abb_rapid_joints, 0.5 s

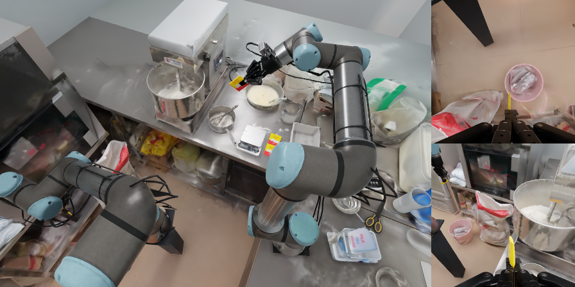R joints 83 -84 78 -72 -46 74, 523 -44 1212, -7 70 -71, 100 9 -1, 3. L joints 157 -107 133 -117 -91 5, 8 660 919, 1 0 -100, -88 47 -1, 1. Camera -196 20 1873, 52 3 -85, 8 -100 1
T_ROB_R: MoveAbsJ [83.5,-84.4,78.1,-72.0,-46.2,73.9], vmax, fine, tool0;
T_ROB_R: g_MoveTo 3.2;
T_ROB_L: MoveAbsJ [157.1,-106.8,133.4,-116.8,-90.7,5.5], vmax, fine, tool0;
T_ROB_L: g_MoveTo 1.1;

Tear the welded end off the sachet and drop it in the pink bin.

T_ROB_R: g_MoveTo 0.0;
T_ROB_L: MoveAbsJ [157.8,-106.8,134.1,-117.1,-90.1,5.0], vmax, fine, tool0;
T_ROB_L: g_MoveTo 0.2;
